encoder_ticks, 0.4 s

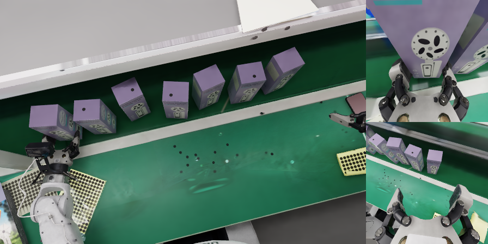R joints -112 -46 149 -121 -10 -29 74, 348 -448 309, 74 31 -59, 39 -92 0, 120. L joints 88 -85 -109 -79 90 -29 7, 498 356 71, 97 -16 -18, -17 -99 0, 81. Camera 234 3 921, 24 -6 -97, -22 -97 0
770,1522,3744,670,1935,1719,2889,120,3046,1084,809,1154,3074,1713,2127,81

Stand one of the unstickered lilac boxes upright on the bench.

770,1522,3744,670,1935,1719,2889,120,3045,1083,809,1155,3074,1713,2133,60
